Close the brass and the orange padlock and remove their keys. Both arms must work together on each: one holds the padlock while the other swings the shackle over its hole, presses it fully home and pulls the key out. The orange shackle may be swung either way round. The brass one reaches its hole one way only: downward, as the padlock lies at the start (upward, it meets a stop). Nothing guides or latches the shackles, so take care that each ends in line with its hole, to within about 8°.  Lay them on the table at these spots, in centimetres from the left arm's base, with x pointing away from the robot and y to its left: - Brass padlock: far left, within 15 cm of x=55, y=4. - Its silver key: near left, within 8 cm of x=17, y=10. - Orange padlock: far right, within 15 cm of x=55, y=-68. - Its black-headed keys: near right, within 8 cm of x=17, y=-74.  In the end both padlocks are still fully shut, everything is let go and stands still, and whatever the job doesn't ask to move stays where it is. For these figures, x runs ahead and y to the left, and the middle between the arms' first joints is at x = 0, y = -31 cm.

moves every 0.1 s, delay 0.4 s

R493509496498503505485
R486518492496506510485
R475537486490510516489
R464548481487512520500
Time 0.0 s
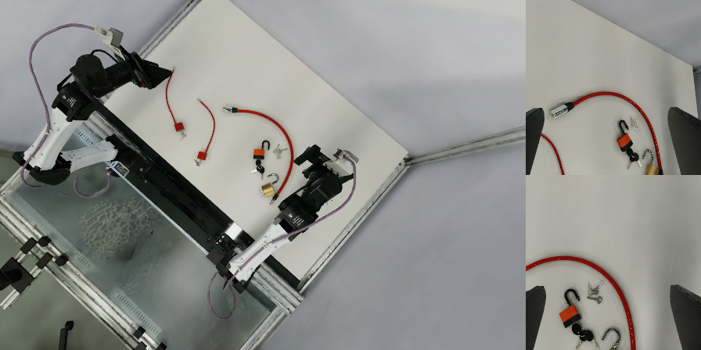C586 R548730283540550577580521444090 L429722349575526561562439450090

R453557476483514521500
R449561472481516520500
R450563471480518517500
R452566471478518515500
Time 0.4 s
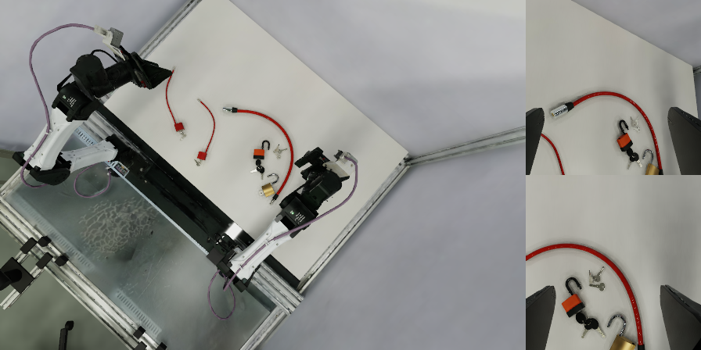C586 R546739281538560570574525438076 L429722349575526561562439450090

R457565473479518511500
R462564475479516508500
R468560477482514504500
R473555480484512501500
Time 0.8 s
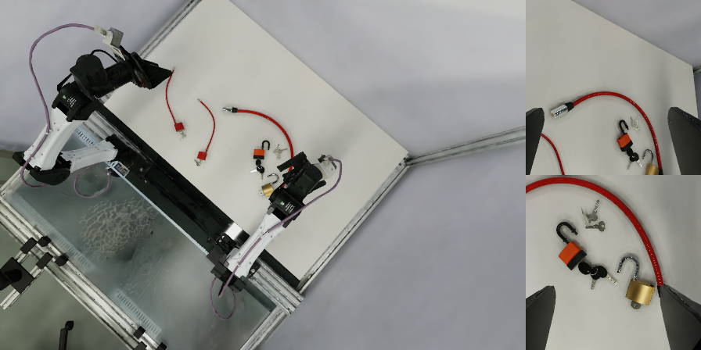C586 R530762274529581551560526424076 L429722349575526561562439450090

R480549484487510500500
R485544488489508498500
R492534493492506498500
R495527494493504498500
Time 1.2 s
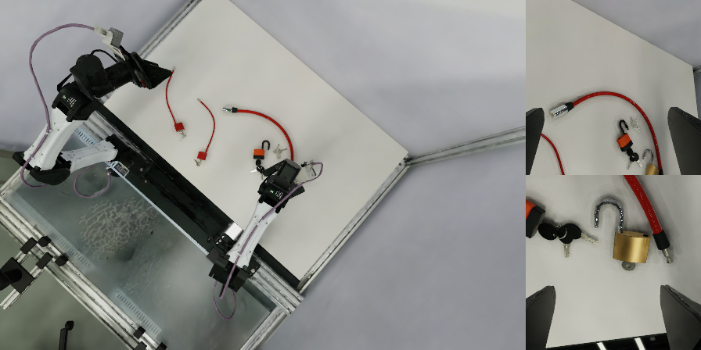C586 R516785266523594525549512413076 L429722349575526561562439450090

R499514498497503498500
R501505500499502497500
R501501501499501497500
hold
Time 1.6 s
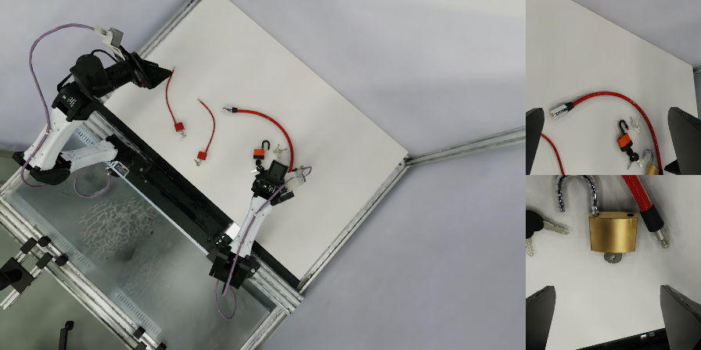C586 R509799261522597512543501410076 L429722349575526561562439450090

hold
hold
hold
hold
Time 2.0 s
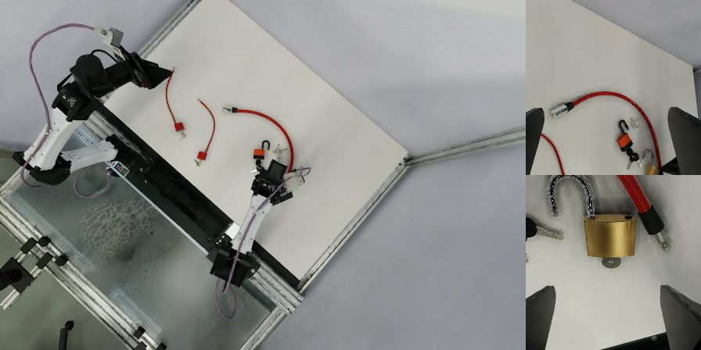C586 R509801261522597510541500409076 L429722349575526561562439450090

hold
hold
hold
hold
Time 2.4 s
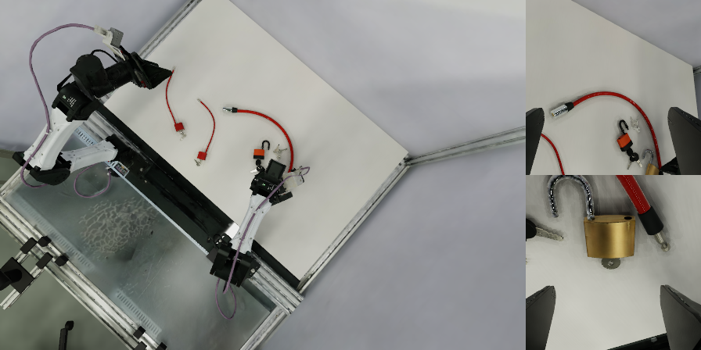C586 R509801261524597510541499409076 L429722349575526561562439450090

hold
R500506505502500500489
R500513511504499499489
R499526510504499499492
R498534507503499499500
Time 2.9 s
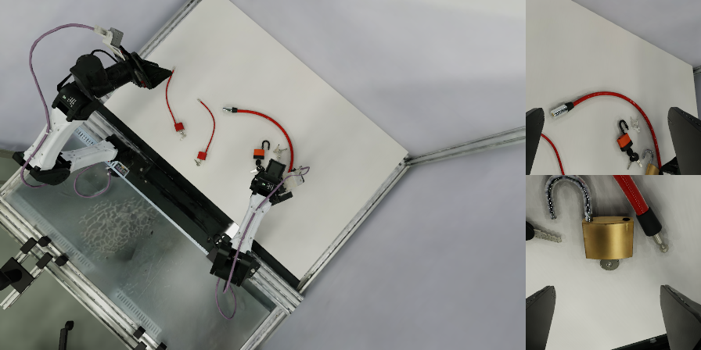C586 R509801261524597509541498409076 L429722349575526561562439450090

R499529505
R500523505
R502518506503500499500
R501517504
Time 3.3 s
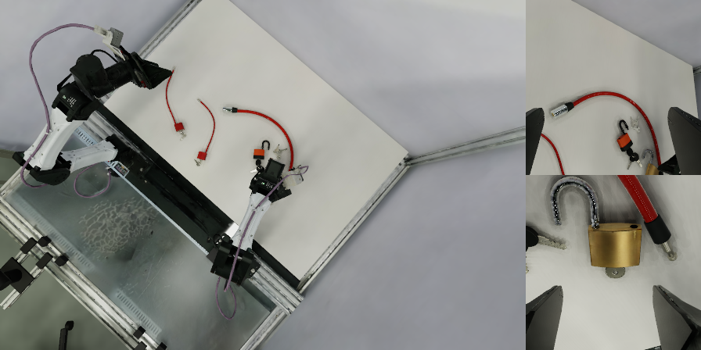C586 R509806262525596510542499409065 L429722349575526561562439450090

R500517502
R500515500
R500512500501500500500
R500510500
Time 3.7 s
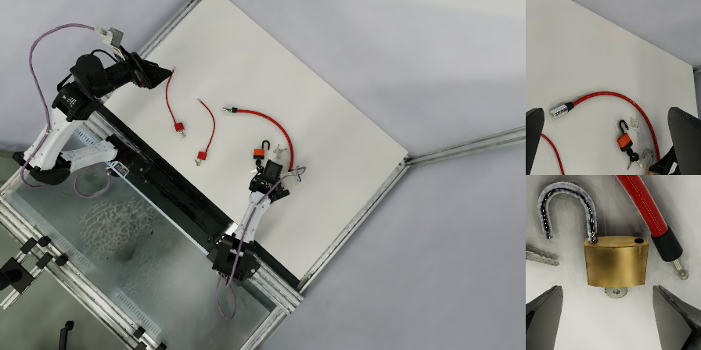C586 R508813262525596510542499409065 L429722349575526561562439450090

R500510499500500500500
R499511497
R499509497
R499506498
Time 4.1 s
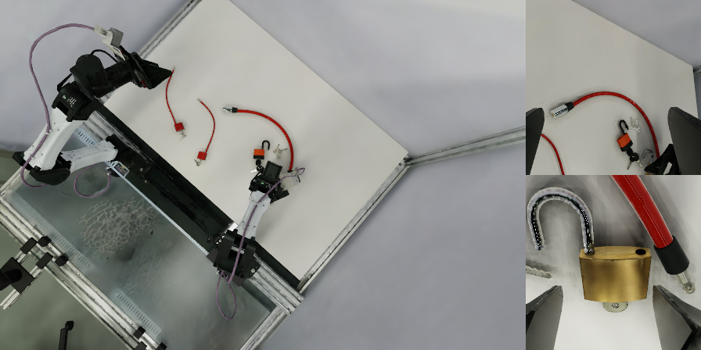C586 R508817261524596510542499409065 L429722349575526561562439450090

R500503500
R500502501
R500502500
R500502499
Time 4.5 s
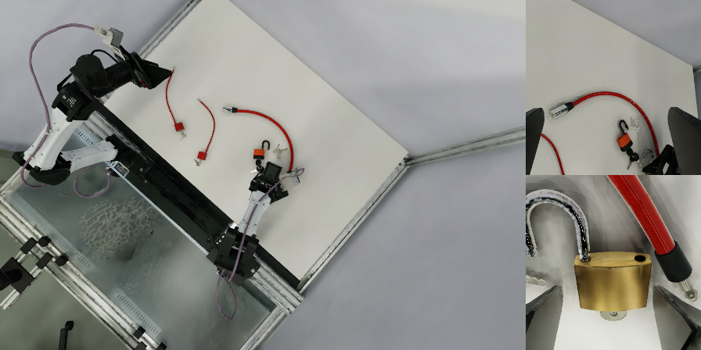C586 R508820261524597509542498409065 L429722349575526561562439450090

R500502499
R500502499
hold
hold
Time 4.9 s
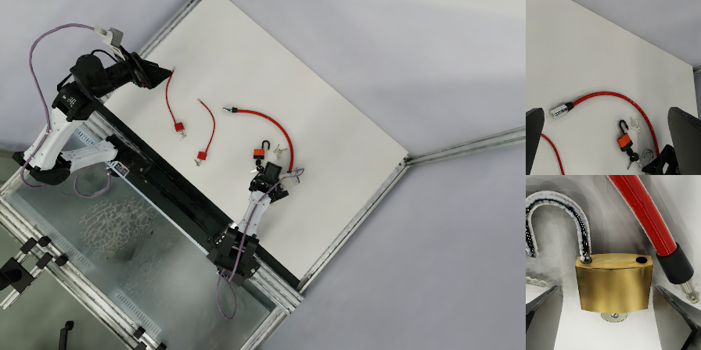C586 R508820261524596510542499409065 L429722349575526561562439450090

hold
hold
hold
R500500499499500501460
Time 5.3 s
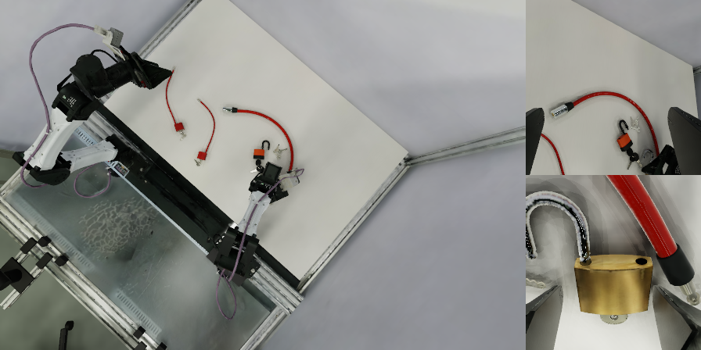C586 R508820261525596510542499409065 L429722349575526561562439450090

R500500499499500501460
R500500500500500501460
R499500500500500501460
R499500500500500501460
R499500501500500501460
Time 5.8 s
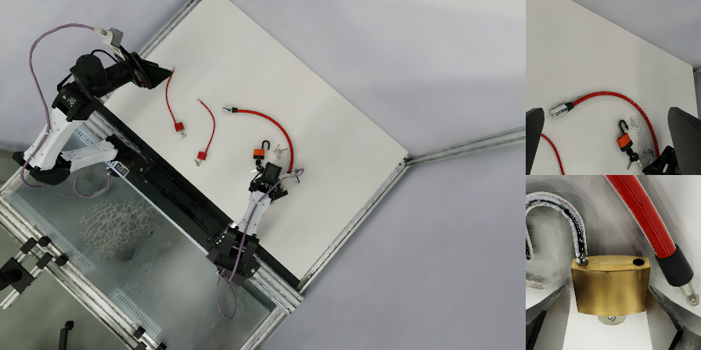C586 R508821261525596510542498409051 L429722349575526561562439450090

R497495496498500502490
R495491491496500503490
R492479492496503503490
R489468494496505503490
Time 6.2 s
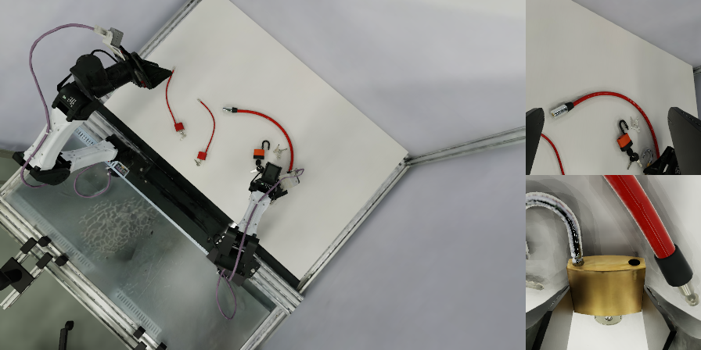C586 R508821261525596510542498409048 L429722349575526561562439450090

R483458510499509502490
R477451527503511500490
R465456543503513498490
R456466548501516498490
R451480548498519497490
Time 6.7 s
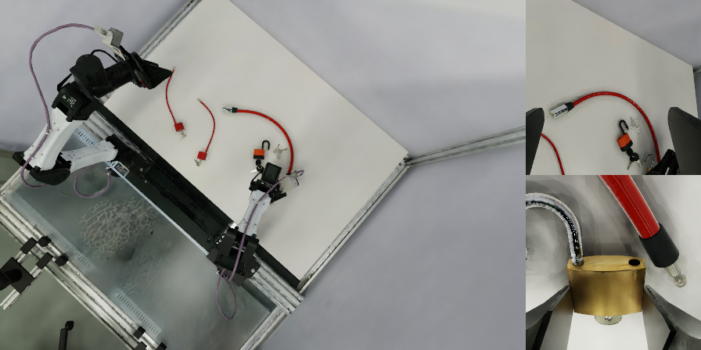C586 R506819257521598502540494409048 L429722349575526561562439450090

R449489545495521497490
R452488547497521495490
R455483553500521494490
R461482556505518494490
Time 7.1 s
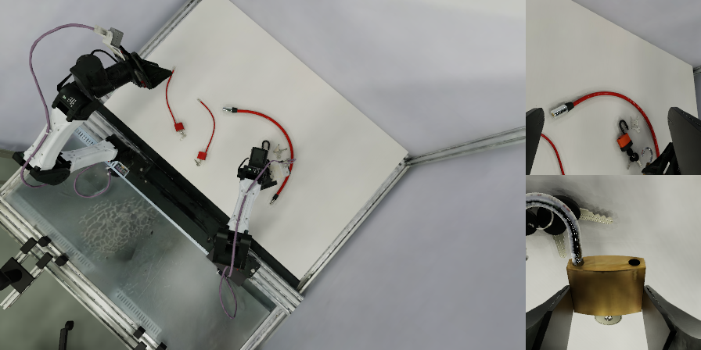C586 R495808272521598505533497406048 L429722349575526561562439450090

R466484556507515494490
R478496539506511495490
R488506525504508495490
R498516506501506496490
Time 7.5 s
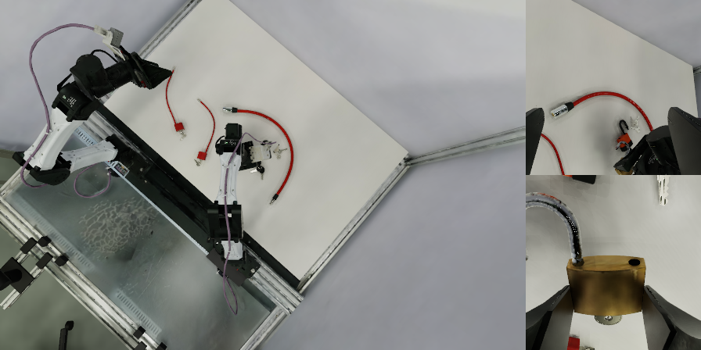C586 R477809291523597499519495402048 L429722349575526561562439450090

R503519501501504496490
R504516500502502496490
R503514499502501496490
R503509501502501497490
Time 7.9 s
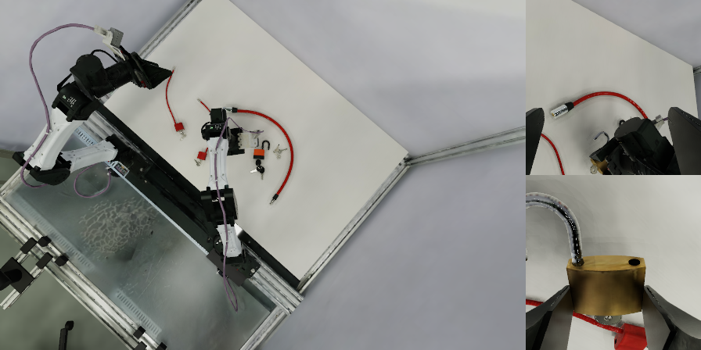C586 R469812304524597501510499401048 L429722349575526561562439450090

R503506502502500497490
R502501502502500497490
R502502502502500497490
R502502502502500497490
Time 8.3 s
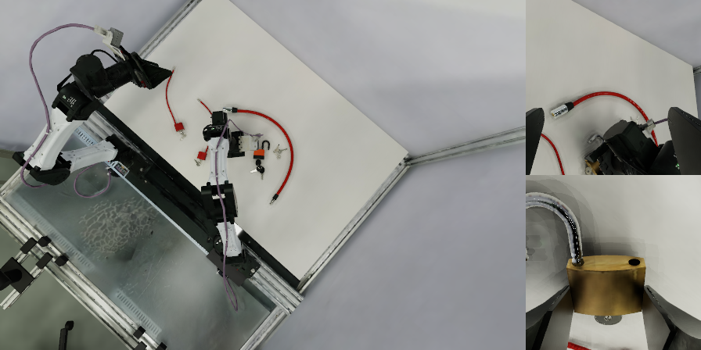C586 R469820302525597498508496400048 L429722349575526561562439450090

R502502502502500497490
R502502502502500497490
R502501502502500497490
R503502502502500497490
R502502502502500497490
R502502502502500497490
R502501502502500497490
R502502502502500497490
R502501502502500497490
R503501500501500497520
R503500498500500497520
R503495496499500497519 L501502499500501501500
R502489493498500498500 L501504498500501502500
R503475493498497499500 L506513492500504507485
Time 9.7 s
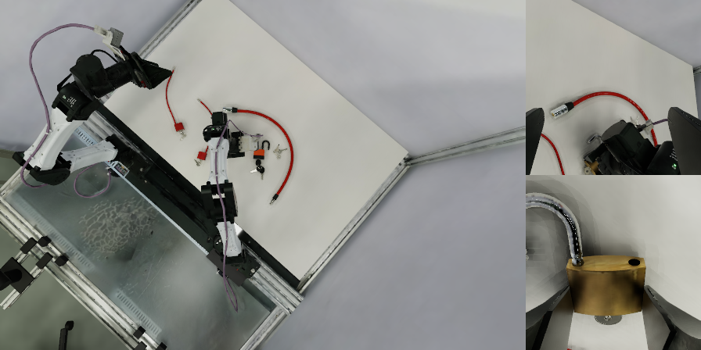C586 R469820302526597498508496400048 L429722349575526561562439450090

R503461496499494501500 L510522487500507511485
R510443495500485506500 L520540476499513519489
R516427495503477510500 L527553469498518525500
R528417485507467516500 L532566463498522531500
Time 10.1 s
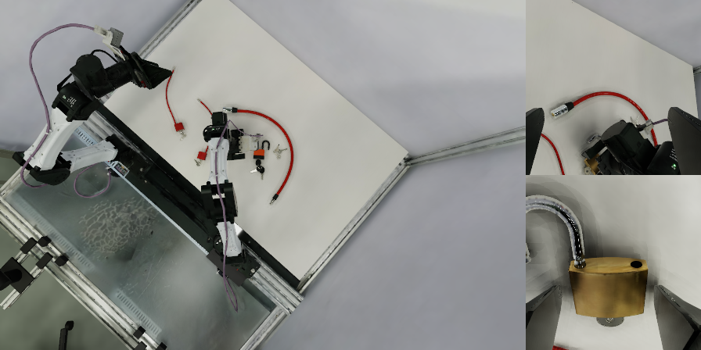C586 R469821303526596499508497400067 L429722349575526561562439450088

R539412476510461519500 L533573460499524534500
R543415468515454519500 L530573460501525535500
R542424462517449517500 L528568460502526533500
R537434461521445512500 L526564462504527532500
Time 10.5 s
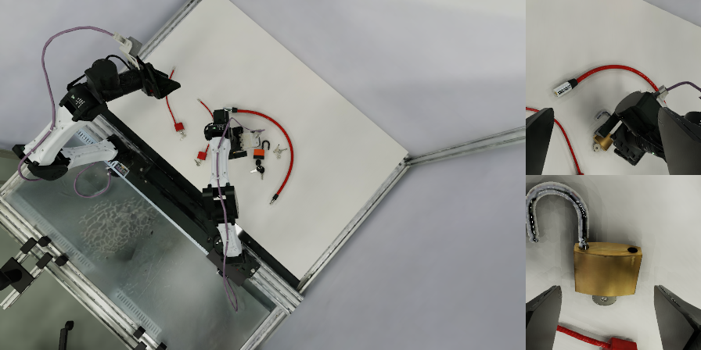C586 R471813302522598501520497402067 L437732341578538550563448442076

R534438465526443508500 L526559463505529531500
R533438466532443501500 L528554463506530528500
R533435469537444496500 L529553464506531527500
R532434471540447489500 L527552467506530525500
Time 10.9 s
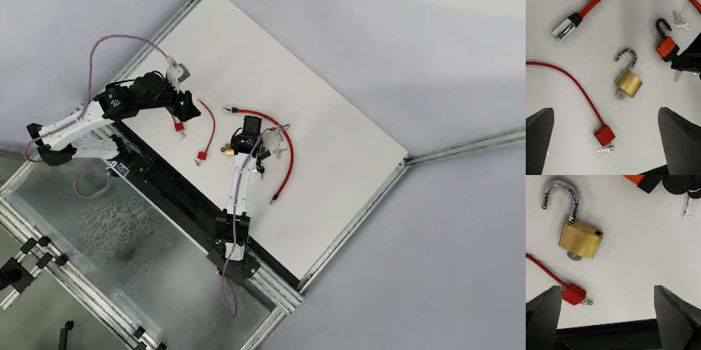C586 R488790295503598519550515415067 L448756327570566527560467427076

R530434474542451485500 L527550469506529523500
R523443477538459484500 L522548473506526520500
R517450481533466485500 L518546476505523518500
R506462488525474489500 L514540480504520515500
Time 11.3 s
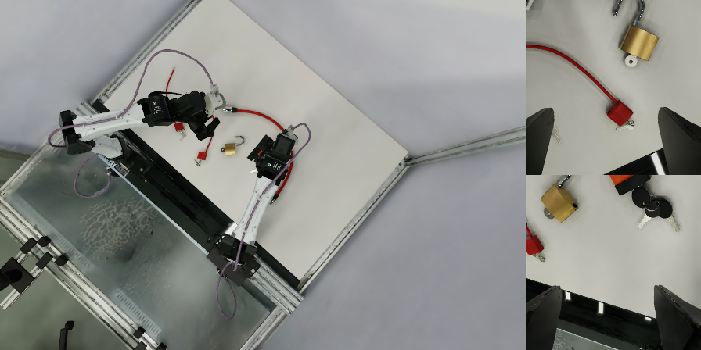C586 R502775285487591540580533451067 L458776315553584510542485410076

R499471494519481492500 L513535483504517513500
R493477497513486496500 L511523488503513509500
R491480498510490498500 L509514491502509507500
R490481498508493499500 L504504494502506504500
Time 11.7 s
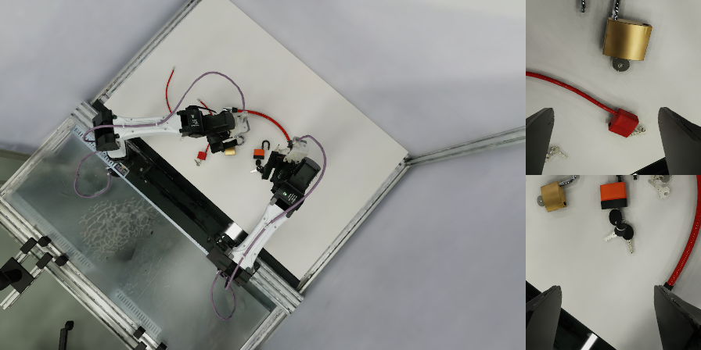C586 R514761278483577562595530489067 L465794306535594502520495402076

R491481498508495499500 L501498497501504503500
R491481497507496500500 L497497497501503502500
R491482497507496500500 L497497497501502502500
R492483497506497500500 L497497497
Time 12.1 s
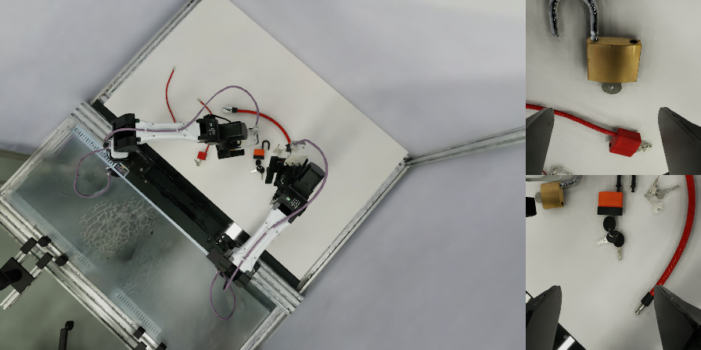C586 R515759278480573565597526501067 L469803302527596500509498400076

R494487498504498500500 L497497497
R497493500 L498497497
R500498501 L499498498
R502500502
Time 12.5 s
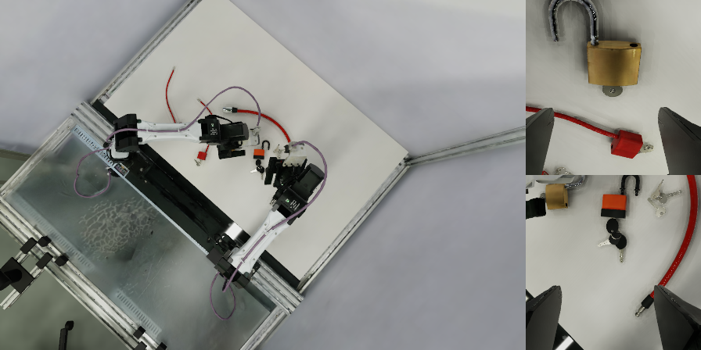C586 R514757277478571567597525504067 L470803302527596501508499400076

R502501502
R502502502
R502503502
R502503501
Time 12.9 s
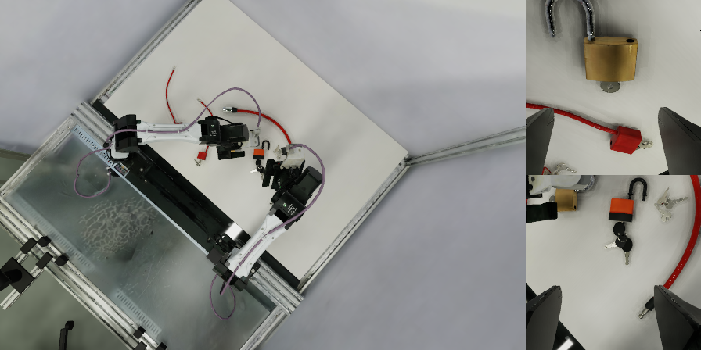C586 R512754277477569569596525507067 L469802302526597501506499400076

R502503501
R502503501
R502503501
R502503501
R501502501
hold
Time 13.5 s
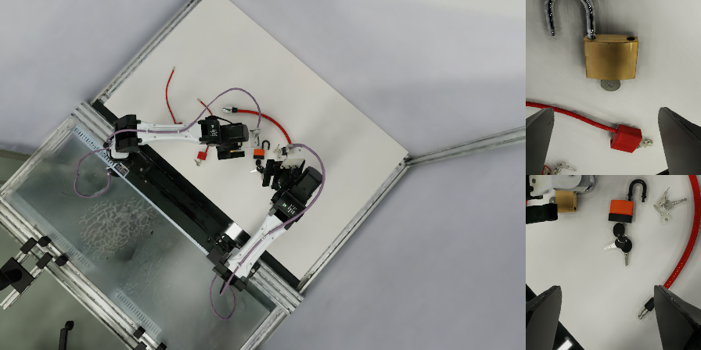C586 R512753277477568569597525507067 L469802302525597501506499400076

hold
hold
L507505500500501498491
L513511499500501497491
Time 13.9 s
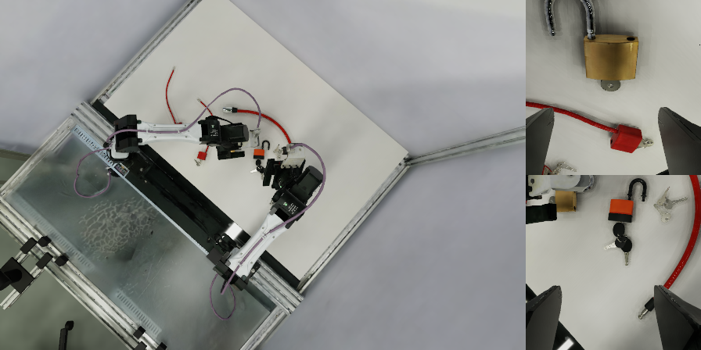C586 R513754277477569569596526507067 L469802302525597501506499400076

L516522499500502497494
L517528498500502496500
L514523498500502496500
L507520498500501497500
L501520499
L497522499
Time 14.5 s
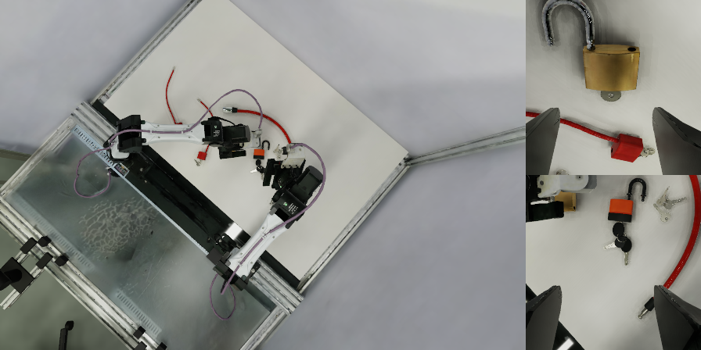C586 R513754277477569569596526507067 L471806302525597501506499400067

L496523499
L496520499500500501500
L497515499
L497514498
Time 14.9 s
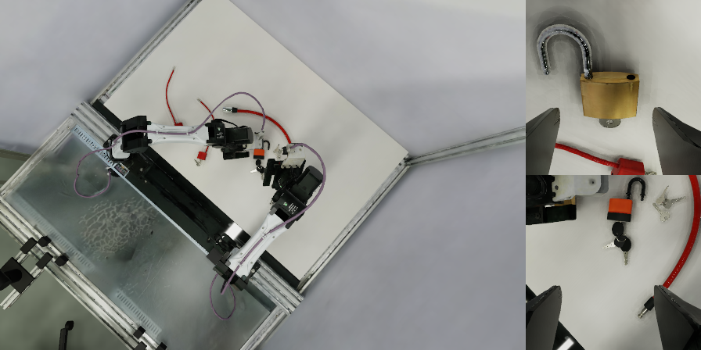C586 R513754277477569569597525506067 L473811302528596501505499400067

L495514498500500501500
L494516498499500502500
L493517499
L494514499
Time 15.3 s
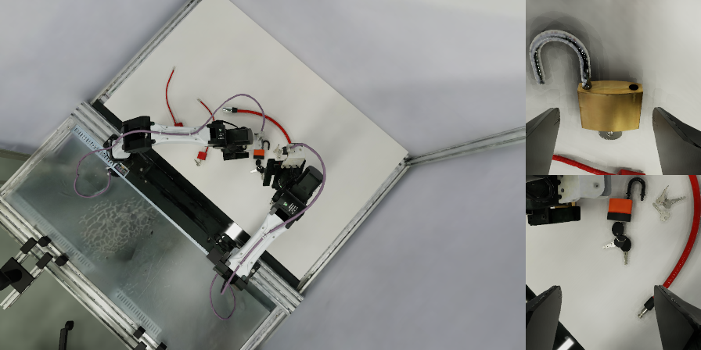C586 R513754277477569569597525506067 L473815302527596501505499400067

L494511499
L495508500
L495508500
L495508500
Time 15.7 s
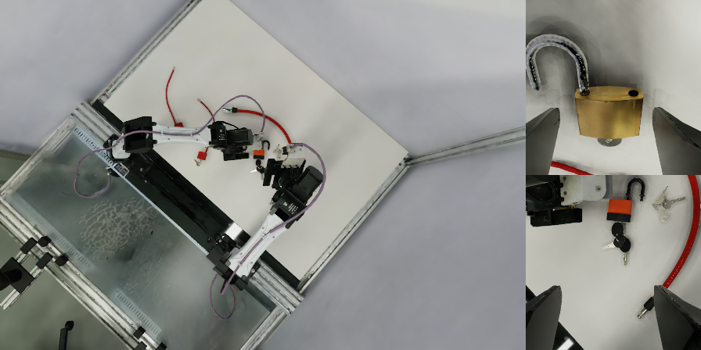C586 R513754277478569569597525506067 L473817301526596501505499400067

L495506500
L499502500
hold
hold
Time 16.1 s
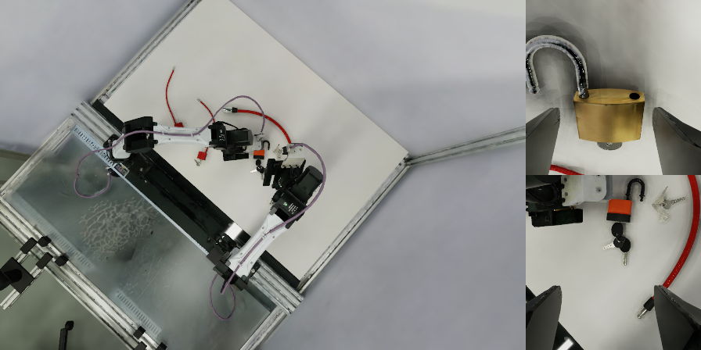C586 R513754277478569569597525506067 L472818301526597501505499400067

hold
hold
hold
L499500500500500500460
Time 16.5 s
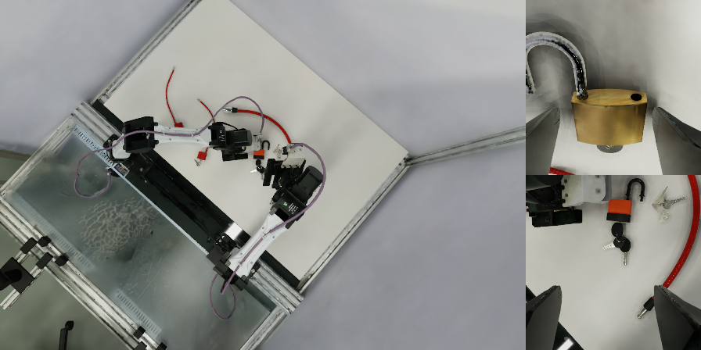C586 R513754277478569569597525506067 L471820301525597501505499400067

L499500500500500500460
L499500500500500500460
L499500500500500500460
L499500500501500500460
L499500500501500500460
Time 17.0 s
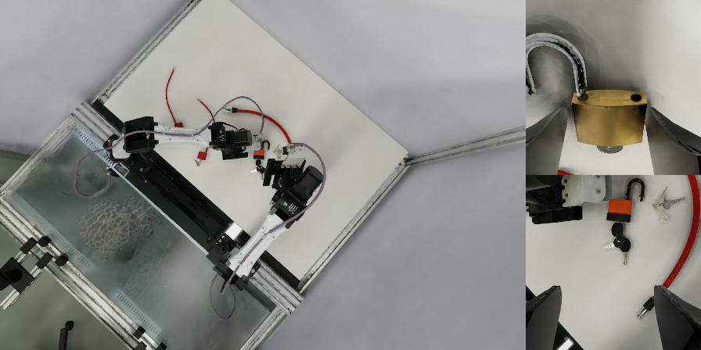C586 R513754277478569569597525506067 L472820301525597501505499400052

L496496500500500502490
L492492499500501503490
L500475500501503499490
L508459501501505494490
